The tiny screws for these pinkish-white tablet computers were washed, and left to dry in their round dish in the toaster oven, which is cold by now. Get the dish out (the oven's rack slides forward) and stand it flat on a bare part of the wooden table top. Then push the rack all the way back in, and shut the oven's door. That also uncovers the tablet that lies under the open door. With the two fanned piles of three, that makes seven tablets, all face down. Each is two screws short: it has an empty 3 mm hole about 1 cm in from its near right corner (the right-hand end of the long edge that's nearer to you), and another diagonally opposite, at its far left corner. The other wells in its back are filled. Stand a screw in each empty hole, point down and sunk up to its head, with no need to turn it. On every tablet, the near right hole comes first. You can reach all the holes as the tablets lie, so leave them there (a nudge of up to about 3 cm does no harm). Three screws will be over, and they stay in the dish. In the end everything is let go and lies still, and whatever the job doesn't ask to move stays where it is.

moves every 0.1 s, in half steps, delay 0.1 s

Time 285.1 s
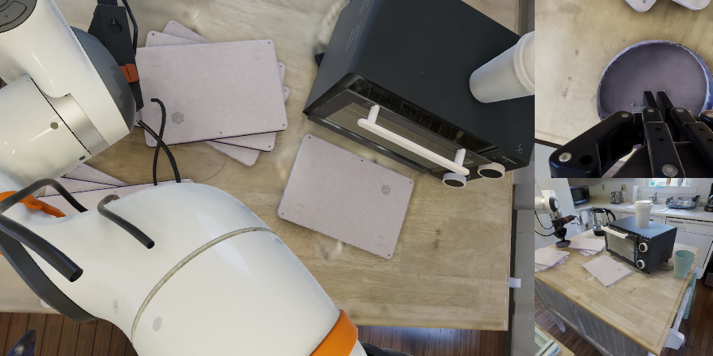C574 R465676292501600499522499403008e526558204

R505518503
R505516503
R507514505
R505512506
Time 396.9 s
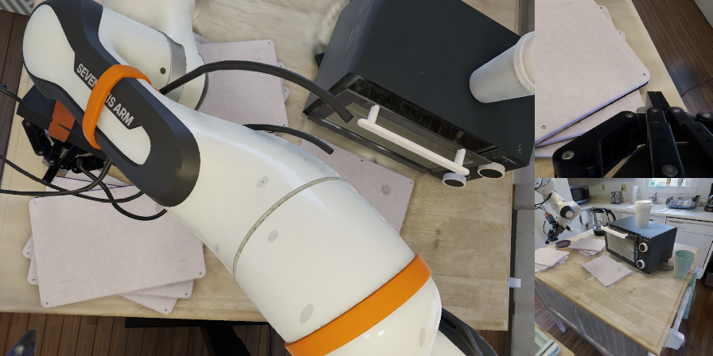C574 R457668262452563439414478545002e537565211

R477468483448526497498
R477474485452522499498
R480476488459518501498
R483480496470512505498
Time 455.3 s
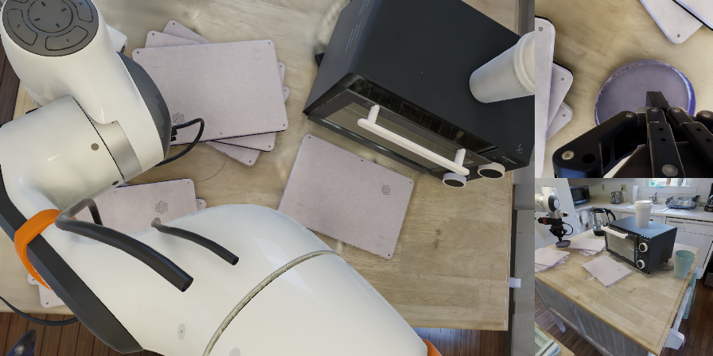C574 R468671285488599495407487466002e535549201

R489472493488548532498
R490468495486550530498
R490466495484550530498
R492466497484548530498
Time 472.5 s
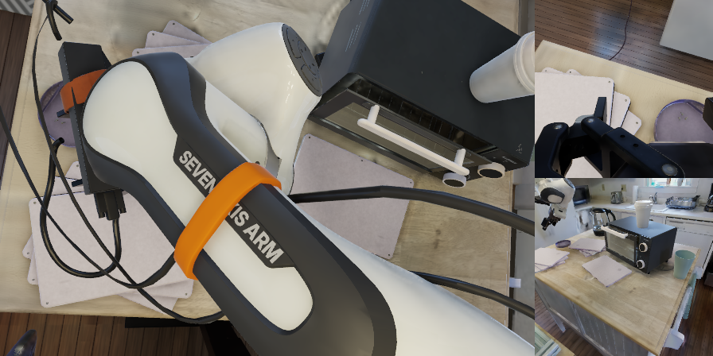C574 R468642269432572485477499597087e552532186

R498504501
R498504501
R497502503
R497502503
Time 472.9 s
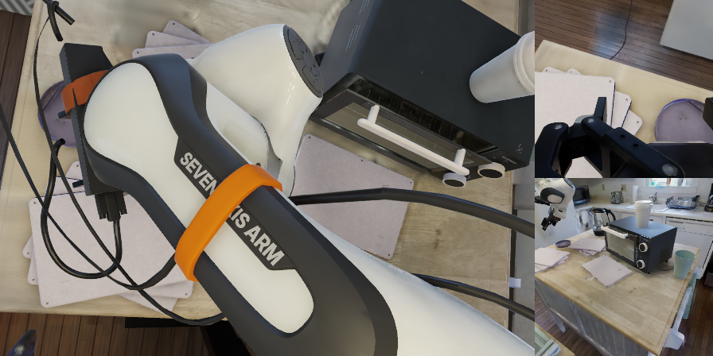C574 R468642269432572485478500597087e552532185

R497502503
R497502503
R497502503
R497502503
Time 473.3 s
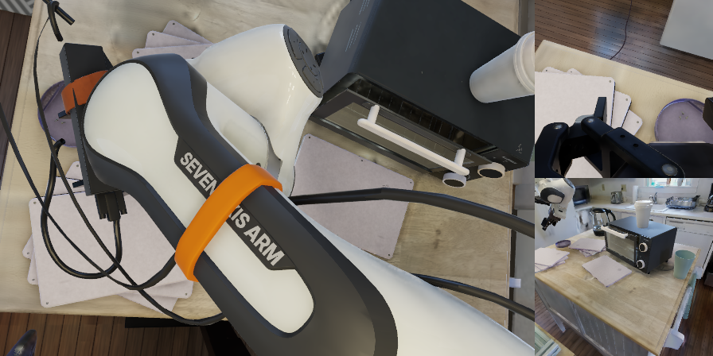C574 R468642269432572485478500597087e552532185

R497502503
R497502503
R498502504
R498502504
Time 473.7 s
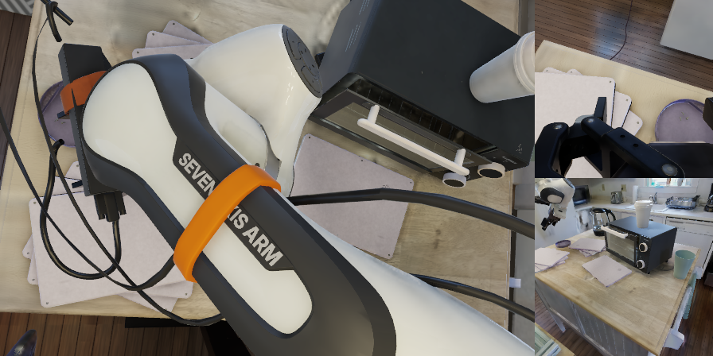C574 R468642269432572484477500597087e552532185

R498502504
R498500504
R498500504
R498500504
R498498504
done
